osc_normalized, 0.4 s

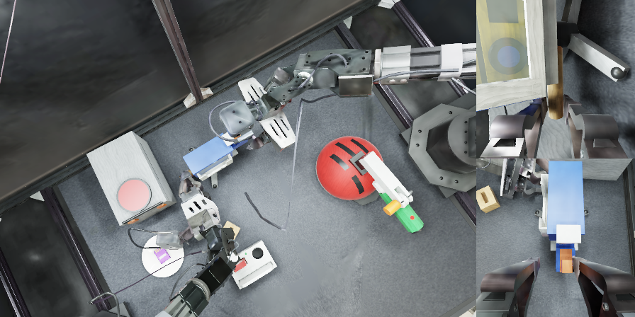R 257 -35 119, -1 54 -84, 100 3 0, 37. L 260 117 39, 90 -5 -44, -44 1 -90, 16. Camera 131 52 753, 15 -8 -99, -51 -86 0

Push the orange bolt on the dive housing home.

[0.001, -0.002, 0.003, -0.004, -0.001, 0.000, -0.41, -0.003, -0.005, -0.001, 0.000, 0.000, 0.000, 1.00]
